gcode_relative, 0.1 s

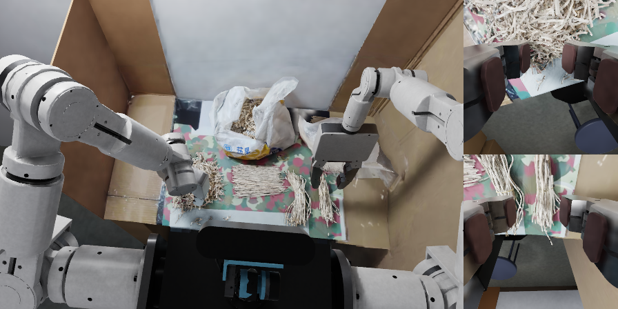R 359 -271 132, -23 -4 -97, 1 -100 4, 69. L 296 182 63, 0 0 -100, -39 -92 0, 53. Camera -27 34 1266, 38 1 -93, 8 -100 2

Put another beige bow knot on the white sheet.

T1 G91 G1 X0.0 Y0.0 Z0.0 A0.0 B0.0 C0.0 S69.8
T2 G91 G1 X0.0 Y0.0 Z0.0 A0.0 B0.0 C0.0 S51.3
